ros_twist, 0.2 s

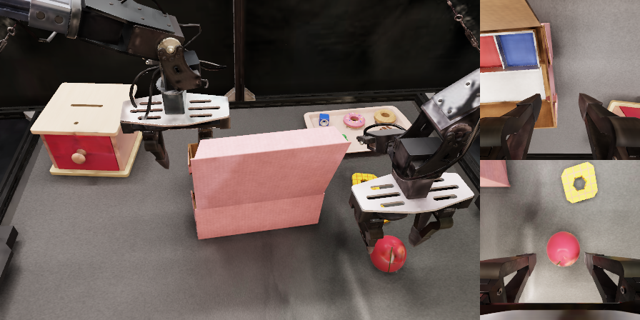R -4 -187 58, 0 0 -100, 8 -100 0, 62. L 142 110 105, 14 0 -99, -1 100 0, 43. Camera -314 55 530, 73 -6 -69, -8 -100 0

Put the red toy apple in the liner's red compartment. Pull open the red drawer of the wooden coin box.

right_twist: {linear: {x: 0.000, y: -0.002, z: -0.027}, angular: {x: 0.00, y: 0.00, z: 0.00}}
right_gripper: {position: 0.063}
left_twist: {linear: {x: 0.029, y: 0.140, z: 0.005}, angular: {x: -0.03, y: -0.23, z: -0.11}}
left_gripper: {position: 0.044}
